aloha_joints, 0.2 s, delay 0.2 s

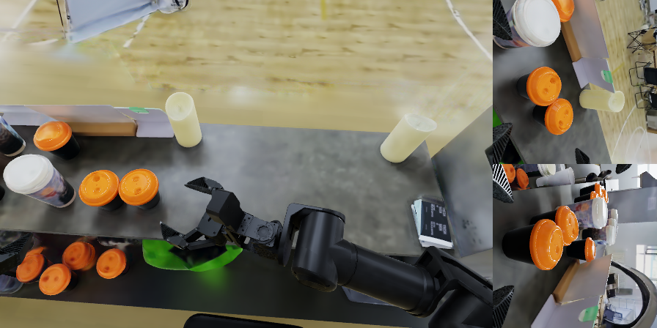R joints -45 -29 71 -120 -51 26 -9, 366 214 81, 32 91 -27, 94 -33 0, 95. L joints 23 26 71 -152 -4 75 -95, 273 437 172, 75 -32 -57, -39 -92 0, 95. Camera 159 12 665, 48 6 -87, 12 -99 0
[0.399, 0.452, 1.242, -2.651, -0.062, 1.314, -1.654, 1.00, -0.790, -0.511, 1.244, -2.092, -0.893, 0.455, -0.159, 1.00]

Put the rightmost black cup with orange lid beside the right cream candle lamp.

[0.399, 0.452, 1.242, -2.651, -0.062, 1.314, -1.654, 1.00, -0.790, -0.423, 1.277, -1.974, -0.845, 0.427, -0.147, 0.94]
